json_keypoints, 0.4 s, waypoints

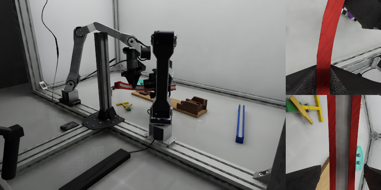R 260 -45 126, 41 79 -46, 33 34 88, 55. L 174 -6 147, -34 -34 -88, -6 -92 38, 14. Camera -594 -693 500, 72 59 -36, 63 -78 0
{"right": {"points": [211.4, -139.4, 181.1, 248.1, -57.3, 93.1, 272.8, -31.7, 159.7]}, "left": {"points": [214.8, 34.7, 252.8, 172.9, -21.1, 153.9, 175.0, 9.9, 141.1]}}

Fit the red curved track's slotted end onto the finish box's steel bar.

{"right": {"points": [211.7, -139.1, 181.2, 258.4, -48.2, 117.7, 265.1, -41.5, 135.3]}, "left": {"points": [214.8, 34.7, 252.8, 173.3, -14.8, 151.3, 174.5, 3.6, 143.7]}}
